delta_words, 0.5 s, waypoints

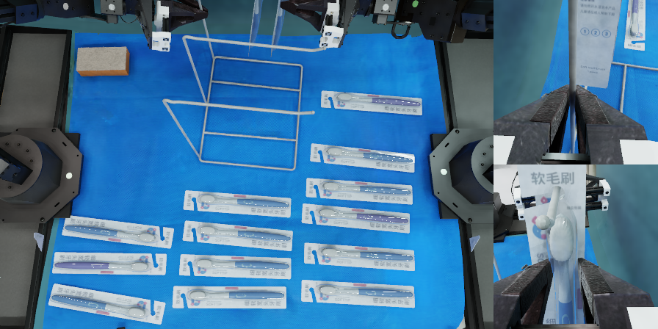R 77 539 423, -100 2 9, 9 2 100, 18. L -76 593 437, 96 25 8, 8 1 -100, 2. Camera 768, 1 97 24, 100 -1 0

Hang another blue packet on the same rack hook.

R left 23 down 1 away 1 tipaway 0 close 14 L right 0 tipaway 0 close 2
